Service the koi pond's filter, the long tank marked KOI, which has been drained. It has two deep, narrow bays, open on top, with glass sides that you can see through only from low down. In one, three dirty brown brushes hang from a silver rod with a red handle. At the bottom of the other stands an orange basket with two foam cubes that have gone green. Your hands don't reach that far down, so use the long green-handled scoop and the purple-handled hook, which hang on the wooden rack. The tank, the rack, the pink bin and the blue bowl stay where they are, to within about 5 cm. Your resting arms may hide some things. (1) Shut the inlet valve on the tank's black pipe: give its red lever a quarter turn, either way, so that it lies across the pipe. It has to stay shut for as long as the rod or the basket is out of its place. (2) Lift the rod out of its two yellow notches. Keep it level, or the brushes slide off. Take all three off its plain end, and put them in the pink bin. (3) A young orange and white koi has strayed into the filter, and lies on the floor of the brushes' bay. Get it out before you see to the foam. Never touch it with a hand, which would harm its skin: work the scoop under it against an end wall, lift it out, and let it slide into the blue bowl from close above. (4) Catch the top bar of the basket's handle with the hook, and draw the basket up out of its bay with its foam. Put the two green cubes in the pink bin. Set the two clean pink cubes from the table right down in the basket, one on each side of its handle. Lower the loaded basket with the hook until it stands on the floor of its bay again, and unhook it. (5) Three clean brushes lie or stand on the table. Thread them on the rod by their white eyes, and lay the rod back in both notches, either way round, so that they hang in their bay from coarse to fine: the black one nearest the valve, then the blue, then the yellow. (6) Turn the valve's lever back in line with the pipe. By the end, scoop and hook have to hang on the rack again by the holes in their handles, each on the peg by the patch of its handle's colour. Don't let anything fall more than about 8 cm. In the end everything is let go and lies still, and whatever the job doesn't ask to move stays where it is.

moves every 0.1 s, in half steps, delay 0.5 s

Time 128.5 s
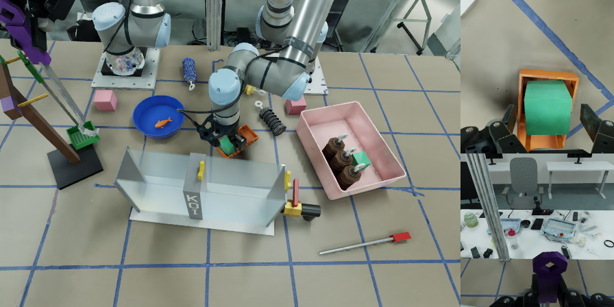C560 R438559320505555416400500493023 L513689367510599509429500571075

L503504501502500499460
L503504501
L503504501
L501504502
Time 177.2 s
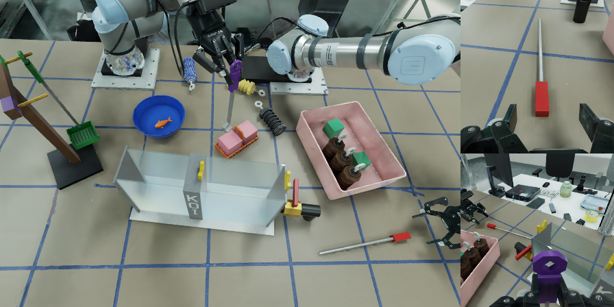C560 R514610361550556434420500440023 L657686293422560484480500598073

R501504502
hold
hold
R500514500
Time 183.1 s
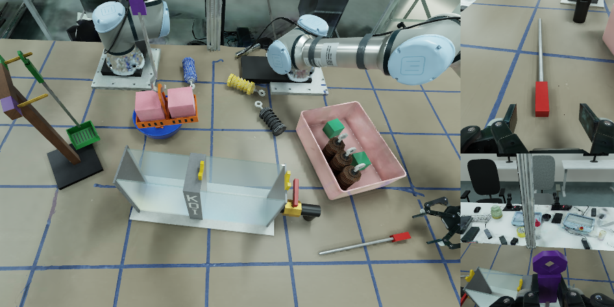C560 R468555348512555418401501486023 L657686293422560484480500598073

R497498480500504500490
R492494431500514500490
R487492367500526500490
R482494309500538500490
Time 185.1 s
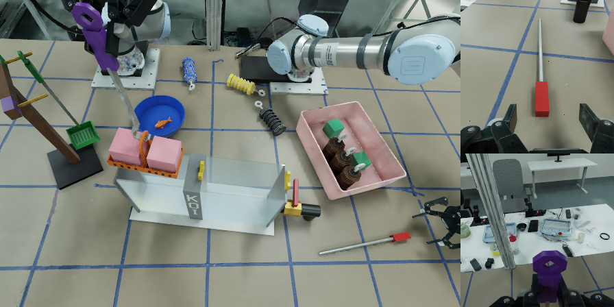C560 R464555315492555417401501510023 L657686293422560484480500598073

hold
hold
hold
hold
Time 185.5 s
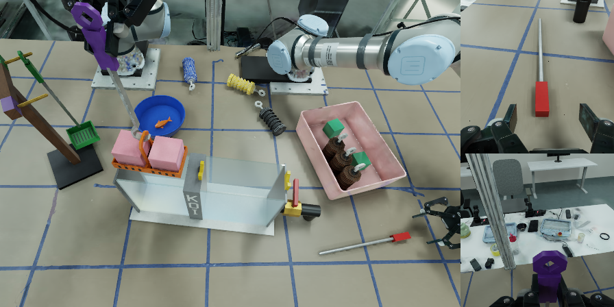C560 R464555315492555417401501511023 L657686293422560484480500598073

hold
hold
hold
hold
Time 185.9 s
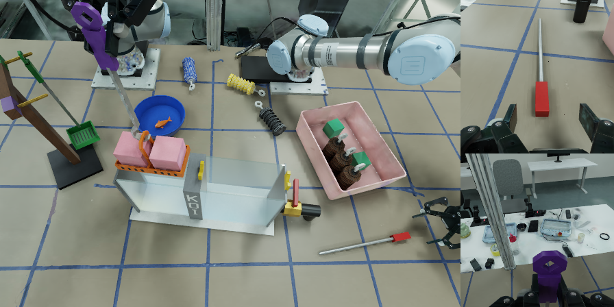C560 R464555315492555417401501511023 L657686293422560484480500598073

hold
hold
hold
hold
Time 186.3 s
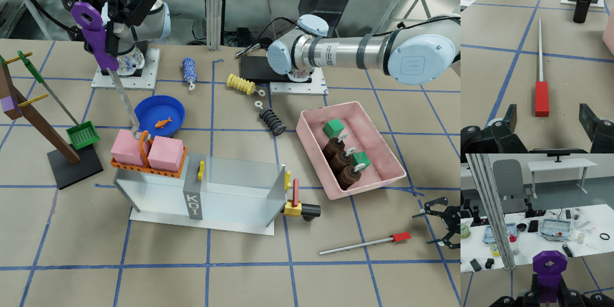C560 R464555315492555417401501511023 L657686293422560484480500598073

hold
hold
hold
hold
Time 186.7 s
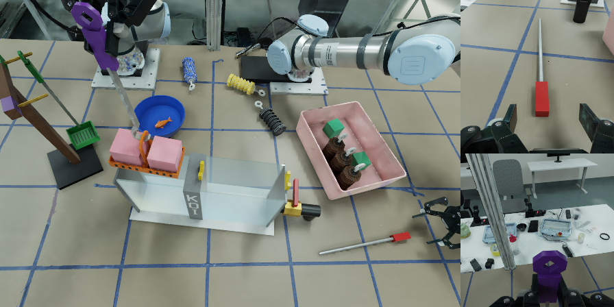C560 R464555315492555417401501511023 L657686293422560484480500598073

hold
hold
hold
hold
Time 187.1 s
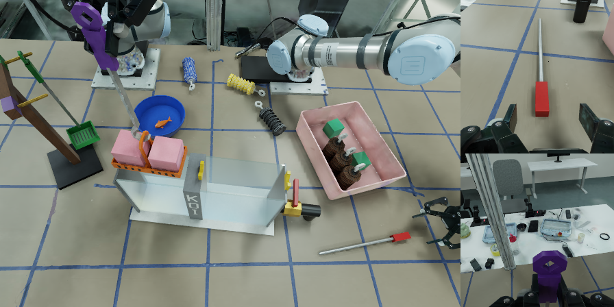C560 R464555315492555417401501511023 L657686293422560484480500598073

hold
hold
hold
hold
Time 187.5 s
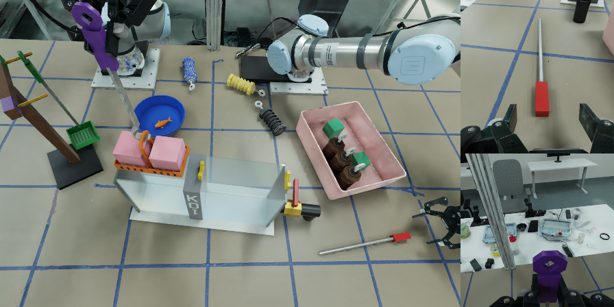C560 R464555315492555417401501511023 L657686293422560484480500598073

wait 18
R499506498500498500490
R499510498
R499516496500496500490
R497518497
R494520496500494500490
R495520498500494500490
R495522498500494500490
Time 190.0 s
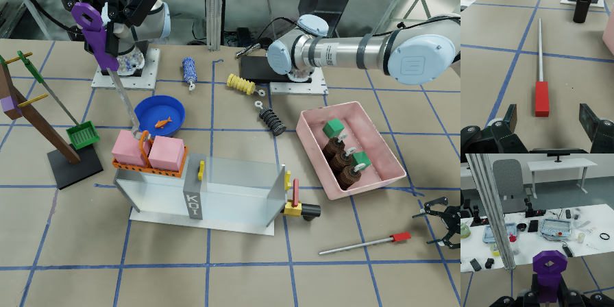C560 R464556314492555417401501510023 L657686293422560484480500598073

R495524498
R497530497
R497534499
R497540499
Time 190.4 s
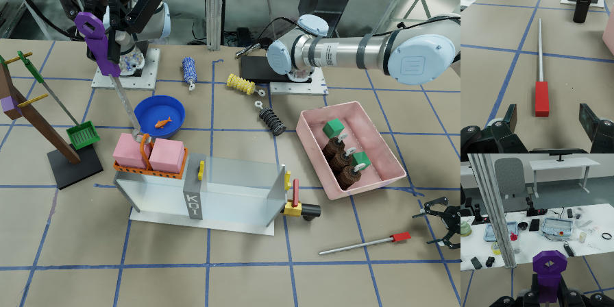C560 R464558314494556417400501508023 L657686293422560484480500598073

R498542501
R498544501
R498546501
R500538500
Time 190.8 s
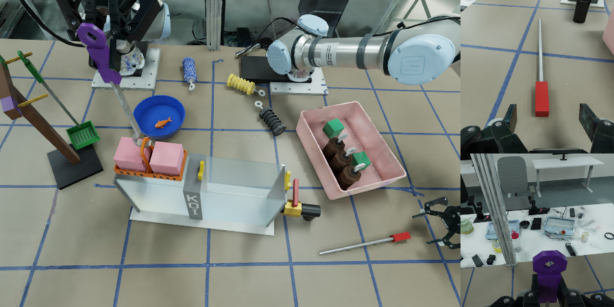C560 R463561314495556417400501507023 L657686293422560484480500598073

R500538500
R500540500
R500544500
R500548500
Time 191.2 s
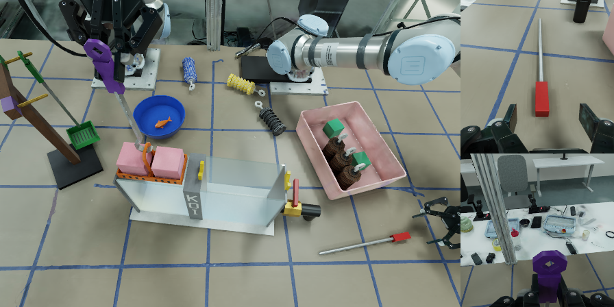C560 R463567314495556417400501506023 L657686293422560484480500598073

R500544500
R500546500
R500546500
R499548498
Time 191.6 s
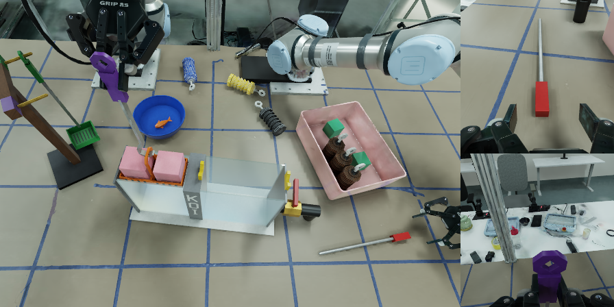C560 R463571314495556417400501506023 L657686293422560484480500598073

R499548498
R499546498
R500548500
R500548500
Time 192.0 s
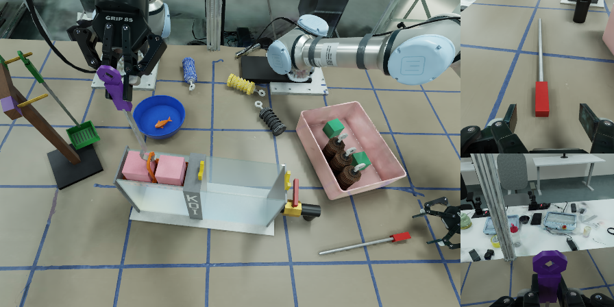C560 R463577314495556417400501506023 L657686293422560484480500598073

R500548500
R500550500
R500546500
R498548501
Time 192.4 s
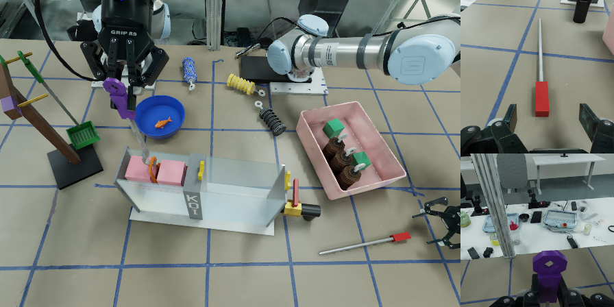C560 R463583314495556417400501506023 L657686293422560484480500598073

R498548501
R497548499
R499550498
R499548498
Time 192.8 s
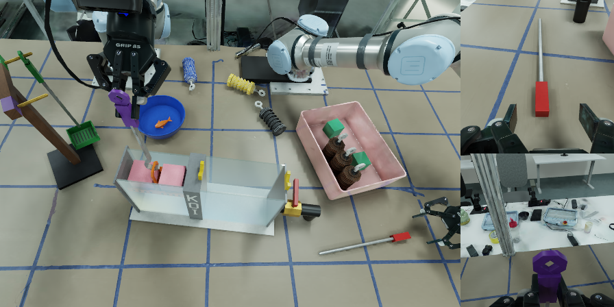C560 R463588314495556417400501506023 L657686293422560484480500598073

R500548500
R500548500
R500548500
R500548500
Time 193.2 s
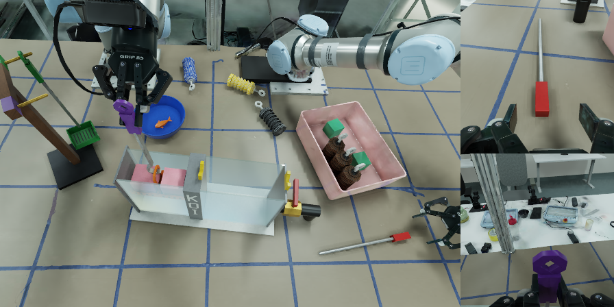C560 R463594314495556417400501506023 L657686293422560484480500598073

R500546500
R500548500
R500548500
R500550500
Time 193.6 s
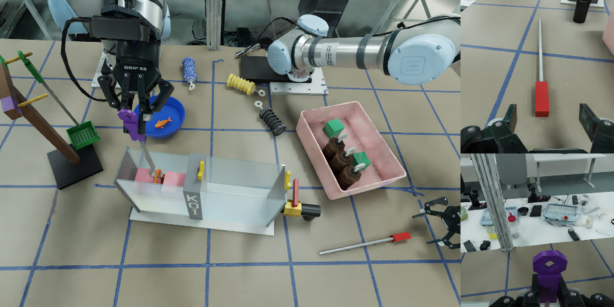C560 R463600314495556417400501506023 L657686293422560484480500598073

R499550498
R499546498
R497546499
R498548501
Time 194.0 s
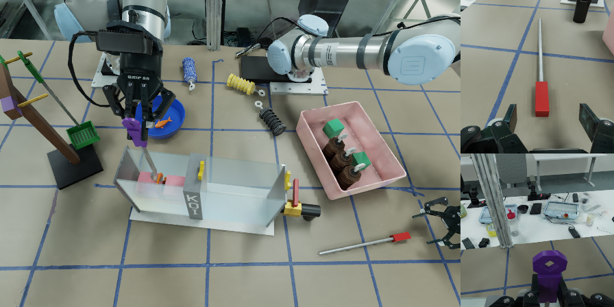C560 R463605314495556417400501506023 L657686293422560484480500598073

R498548501
R500538500
R500536500
R500534500
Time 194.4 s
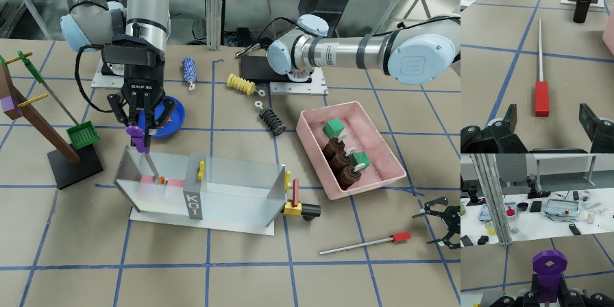C560 R463611314495556417400501506023 L657686293422560484480500598073

R500536500
R500538500
R500540500
R500540500
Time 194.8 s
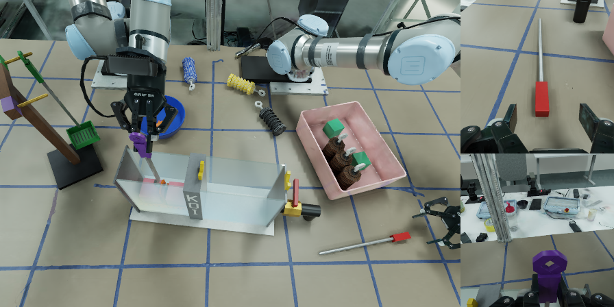C560 R463616314495556417400501506023 L657686293422560484480500598073

R491534499
R483526500
R475518500
R468510501
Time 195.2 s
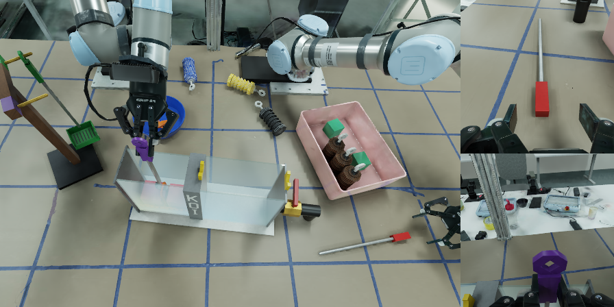C560 R463621314495556417400501506023 L657686293422560484480500598073

R465506502
R463502503
R471500502
R479498501
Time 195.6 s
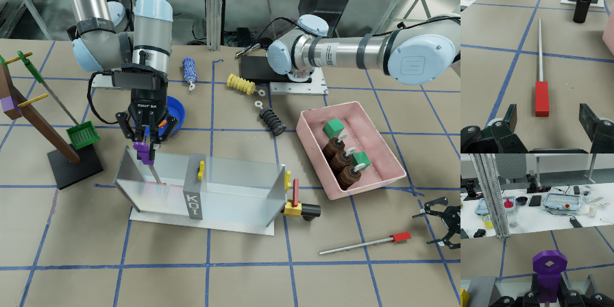C560 R462624314495556417400501506023 L657686293422560484480500598073

R487480500
R494462500
R496424501
R498388501
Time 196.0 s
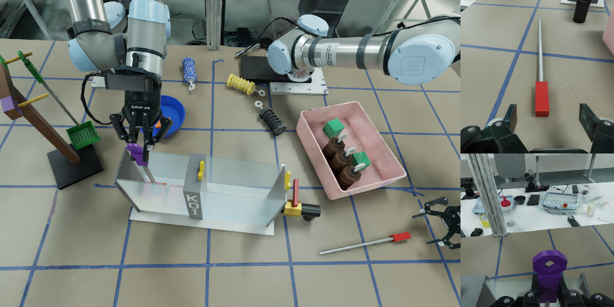C560 R458625314495556417400501506023 L657686293422560484480500598073

R500358500
R500338500
R500326500
R501320502
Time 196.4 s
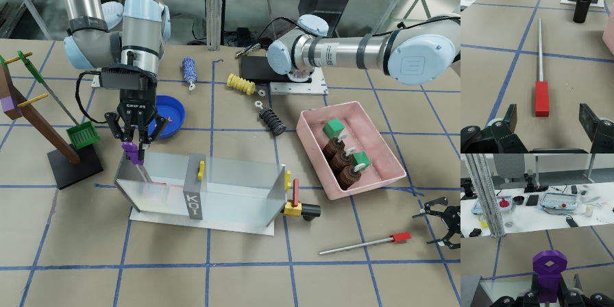C560 R457623314495556417400501506023 L657686293422560484480500598073

R497322503
R496328506
R482350515500512500490
R468370524500522500490
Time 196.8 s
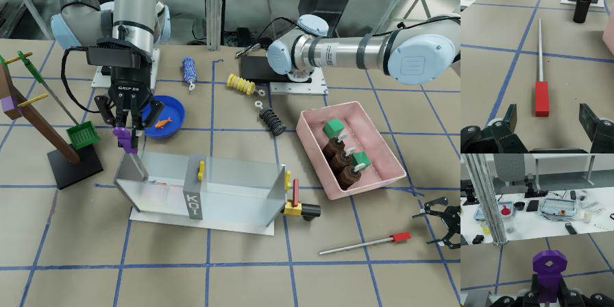C560 R457606314495556417400501506023 L657686293422560484480500598073

R449392537500536500490
R436408546498546501490
R426418554498554501490
R419424558498558501490
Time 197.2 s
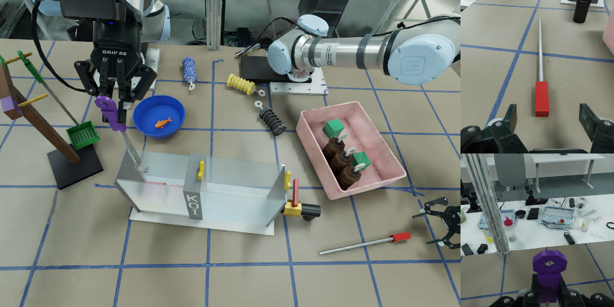C560 R456586314495556417400501507023 L657686293422560484480500598073

R420432556498558501490
R422436555498556501490
R436446546498546501490
R448456538500538500490
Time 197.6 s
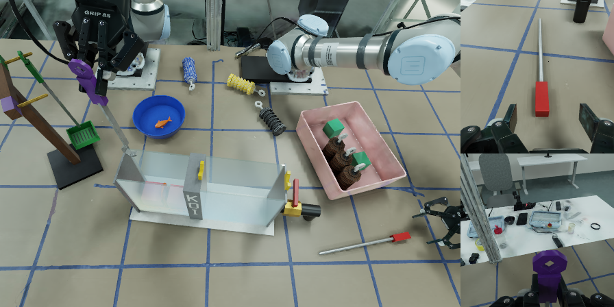C560 R450574318483556419402501522023 L657686293422560484480500598073

R465468527500526500490
R478480516500516500490
R489488510500508500490
R496492506
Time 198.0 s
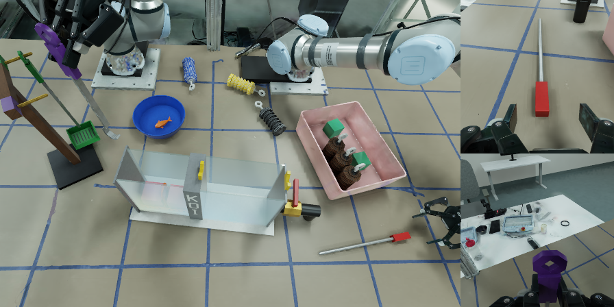C560 R441566324464556425410501544023 L657686293422560484480500598073

R497494503
R499496503
R498496501
hold
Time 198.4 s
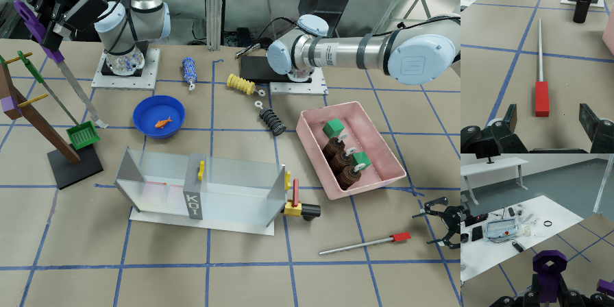C560 R437563327456556429415501553023 L657686293422560484480500598073

hold
hold
hold
hold
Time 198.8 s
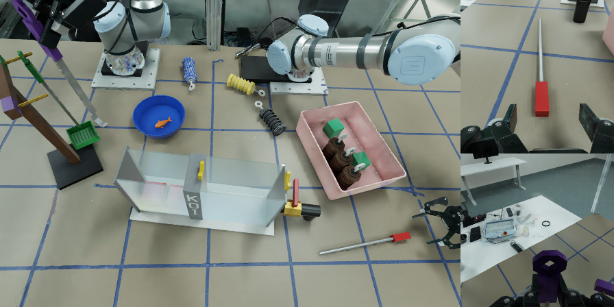C560 R436562328456556430416501554023 L657686293422560484480500598073

R491526503500506500490
R465596510501522497490
R429690527503544497490
R393774557503564497490
R406740552503556497490
R389762582500560500490
R418690567499544503490
R413690584498544505490
R425656577498538505490
R445616560499528504490
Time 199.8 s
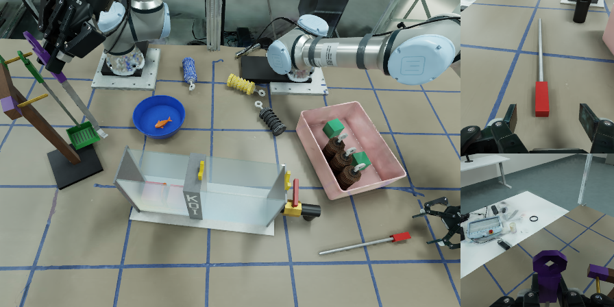C560 R428585331445557439427502568023 L657686293422560484480500598073

R463576540499518503490
R481542524499510503490
R489522512
R496512506
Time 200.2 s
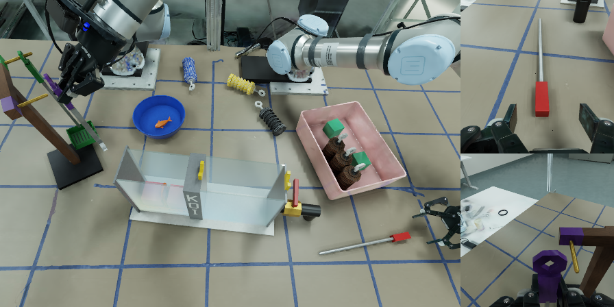C560 R417609340434556451442502581023 L657686293422560484480500598073

R497508503
R499506503
R501504502
R501504502
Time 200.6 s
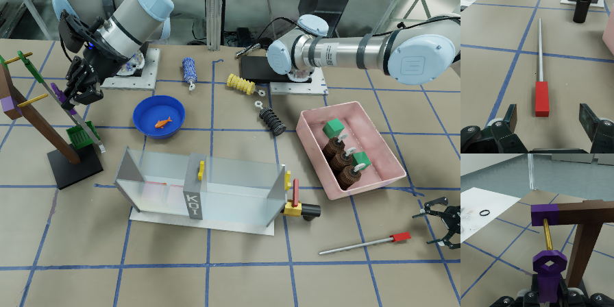C560 R413617345429555456448501585023 L657686293422560484480500598073

hold
hold
R500504500
R500504500
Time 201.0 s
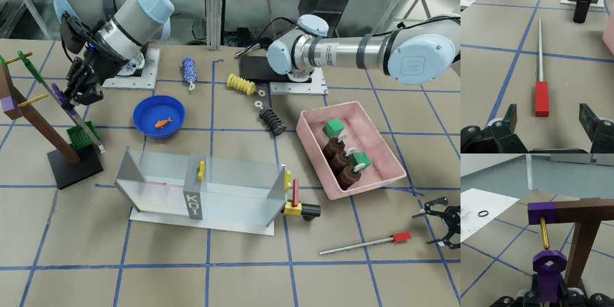C560 R412618345429555456448501586023 L657686293422560484480500598073

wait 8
R495498498500498500490
R488498491501494502490
R483498489
R478500486
R476500485
R475502483
R473502484
R473502484
R473504484
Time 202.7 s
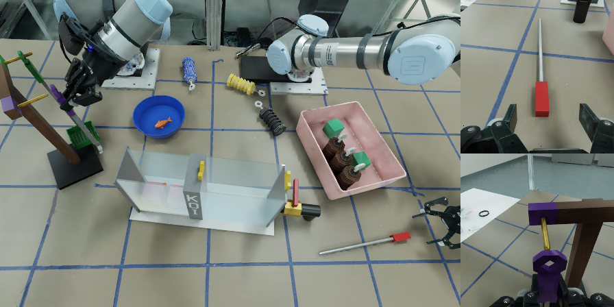C560 R411618344429555455447501585023 L657686293422560484480500598073

R475504483
R475504483
R475502483
R481504488
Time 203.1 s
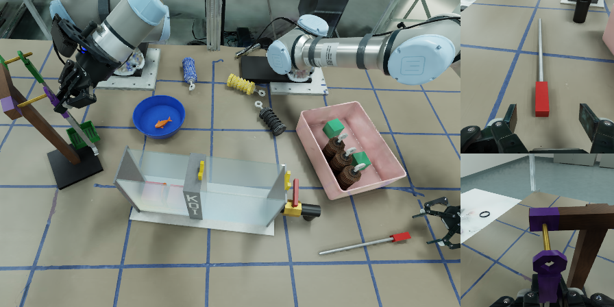C560 R408618342429554454446501584023 L657686293422560484480500598073

R487504492
R492504496500500500532
R497502497500500500532
R499502498500500500532
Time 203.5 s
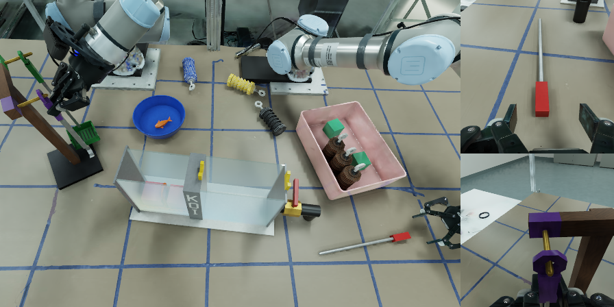C560 R405619340430554454446501584023 L657686293422560484480500598073

R500502500500500500532
R500500500500500500531
R500500500500500500515
hold
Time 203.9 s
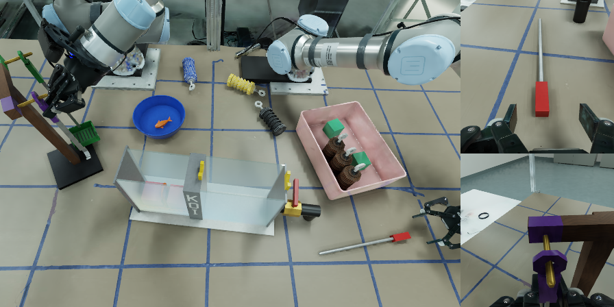C560 R403619339429554454446500584023 L657686293422560484480500598073

hold
hold
hold
hold
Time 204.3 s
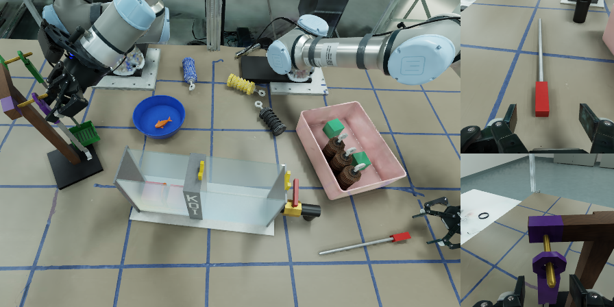C560 R403619339429554454446500584055 L657686293422560484480500598073

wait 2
R510492505
R519484512
R533470520500500500510
R543456527499500498510
R547438530499500498510
R547424530499500498510
R541428526500500500506
R533434522
R522452515
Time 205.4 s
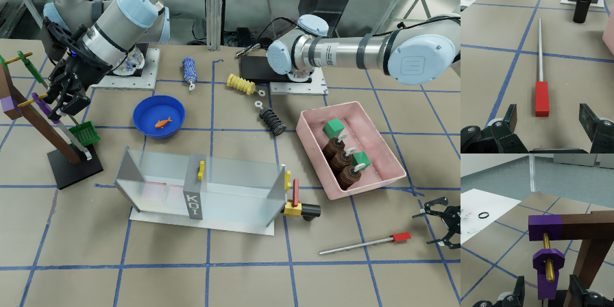C560 R406617341429554455446500584055 L657686293422560484480500598073

R514468510
R508482506
R505490502
R503494501
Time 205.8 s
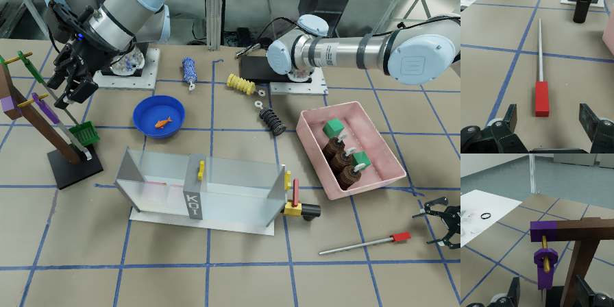C560 R411609344430555455446500584065 L657686293422560484480500598073

hold
hold
hold
R497504499
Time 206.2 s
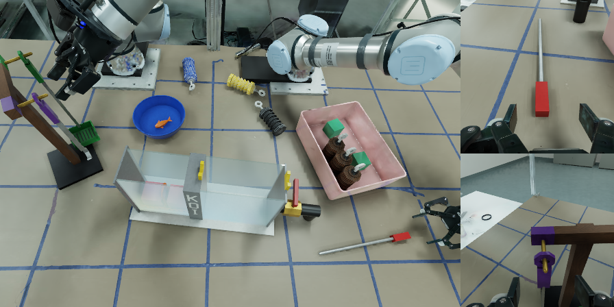C560 R413606345430555455446500584065 L657686293422560484480500598073

R497504499
R497504499
R498504501
R500504500
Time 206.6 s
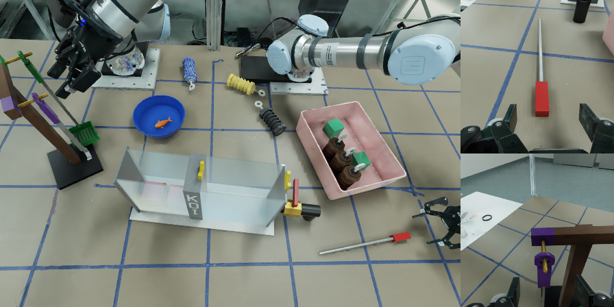C560 R413605346430555455446500584065 L657686293422560484480500598073

R500504500
hold
hold
hold
hold
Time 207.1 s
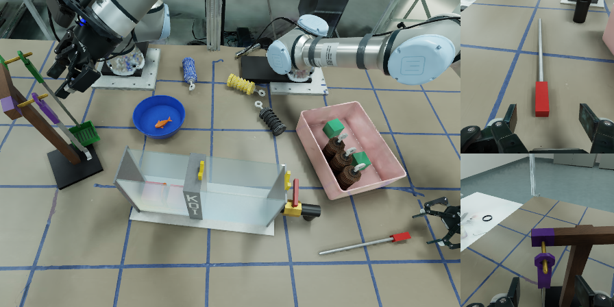C560 R413605345430555455446500584065 L657686293422560484480500598073

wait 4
L494502502502502495500
L482506504507506483500
L468512507513512466500
L458512506520516442500
L457510505523514422500
L461500499522510407500
L471484491517502398500
L481466483509494399500
L491454480502488410500
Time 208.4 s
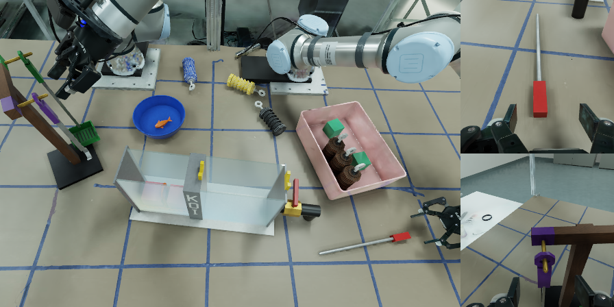C560 R413605345430555455446500584065 L654687294427567489484498599073

L496454482498488429500
L497464486496490453500
L499474492496494472500
L498486494497496486500
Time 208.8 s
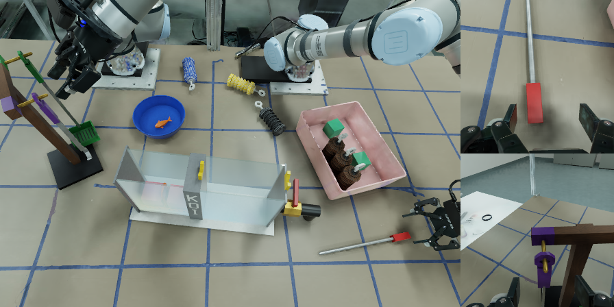C560 R413605345430555455446500584065 L650687293462593500486494599073

L499492498500498494500
L499494498
hold
hold
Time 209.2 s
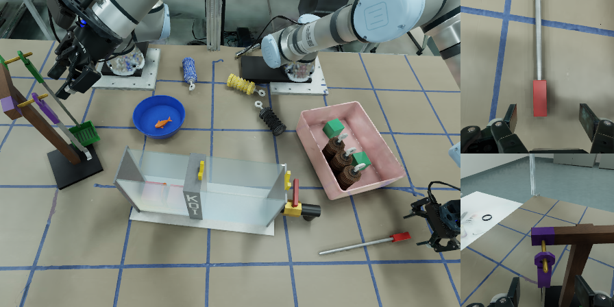C560 R413605345430555455446500584065 L649683292484599498481499598073

hold
hold
hold
hold
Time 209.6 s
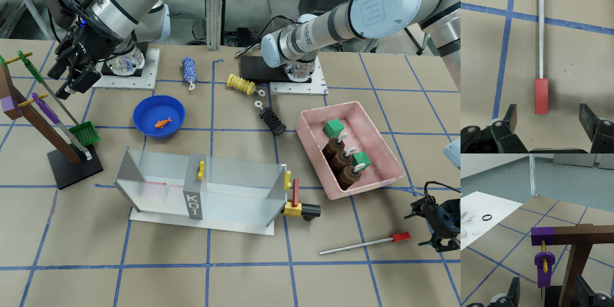C560 R413605345430555455446500584065 L649683292487599498480500598073

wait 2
L499512498500500500481
L498524494500500500481
L498526494500500500481
L495538493
L494546494500502500495
